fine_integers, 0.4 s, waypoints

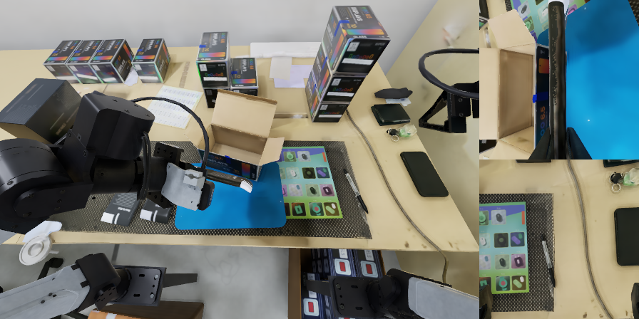R 274 -354 303, 45 0 -89, 1 -100 0, 98. L 207 99 207, 37 -53 -76, -82 20 -54, 10. Camera 35 -4 563, 51 5 -86, 4 -100 -3
27428,-35419,30340,30531,202,7327,9786,20706,9910,20651,-16536,24328,-10852,1008

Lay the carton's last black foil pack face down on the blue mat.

27418,-35412,30340,30544,208,7311,9820,19358,4860,11897,-15697,20529,-12919,382
